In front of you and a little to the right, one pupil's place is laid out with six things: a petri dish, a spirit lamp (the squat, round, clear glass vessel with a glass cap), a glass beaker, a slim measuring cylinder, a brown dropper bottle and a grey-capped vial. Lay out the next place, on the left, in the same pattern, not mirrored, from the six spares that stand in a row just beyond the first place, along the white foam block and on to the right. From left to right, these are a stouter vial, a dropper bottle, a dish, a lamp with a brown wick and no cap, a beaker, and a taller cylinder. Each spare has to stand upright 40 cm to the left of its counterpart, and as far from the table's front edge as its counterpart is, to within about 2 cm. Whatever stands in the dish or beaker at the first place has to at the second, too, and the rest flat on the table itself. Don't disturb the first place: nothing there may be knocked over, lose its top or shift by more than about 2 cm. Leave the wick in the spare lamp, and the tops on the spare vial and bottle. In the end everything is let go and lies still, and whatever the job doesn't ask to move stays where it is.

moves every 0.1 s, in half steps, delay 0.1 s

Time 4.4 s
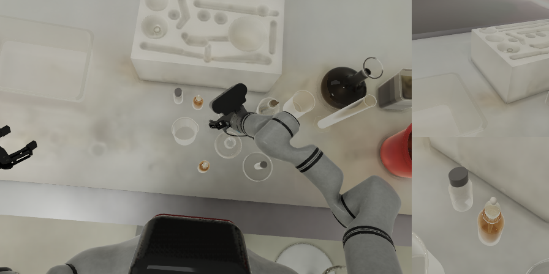C578 R524704310475590535581500559066e582625243 L404652281540559570588497453066e409629199

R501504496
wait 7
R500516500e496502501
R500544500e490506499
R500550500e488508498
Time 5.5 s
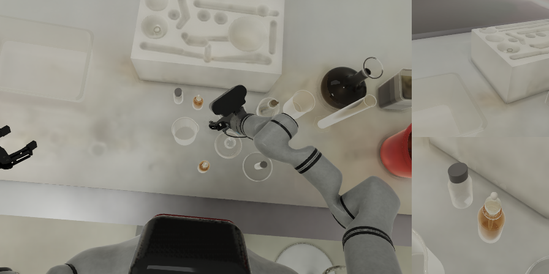C578 R524707309475590535581500558066e582626243 L404652281540559570588497453066e409629199

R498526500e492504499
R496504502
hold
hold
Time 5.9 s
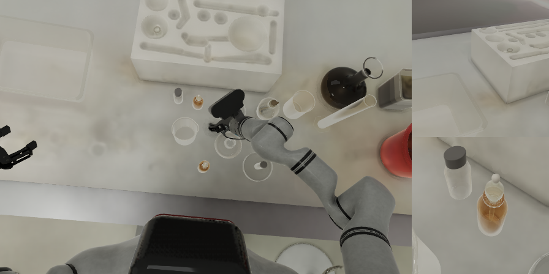C578 R524712309475591534581500558066e581627242 L404652281540559570588497453066e409629199

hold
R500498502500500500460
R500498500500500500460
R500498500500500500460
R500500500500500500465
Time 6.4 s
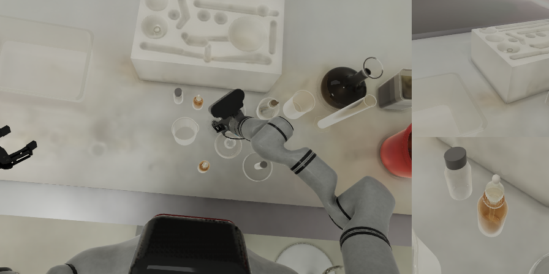C578 R524712309475590535581500558029e581627243 L404652281540559570588497453066e409629199

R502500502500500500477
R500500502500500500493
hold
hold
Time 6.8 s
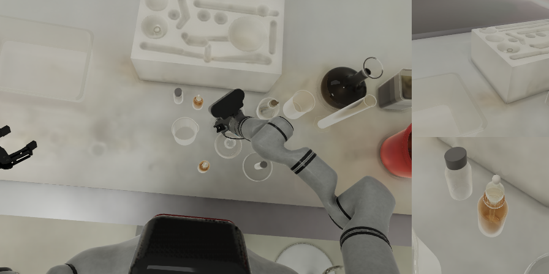C578 R524712309475591534581500558004e581627243 L404652281540559570588497453066e409629199

hold
R500488500
R500476500
R500472502
R500478502
R500488500
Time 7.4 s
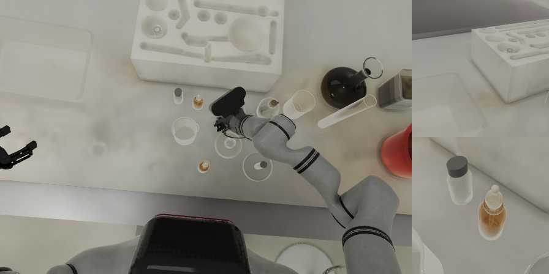C578 R524708309475591534581500558004e582626243 L404652281540559570588497453066e409629199

R500494500
hold
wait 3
R502484504498498500497e503492508
R506440511498492500497e513474523
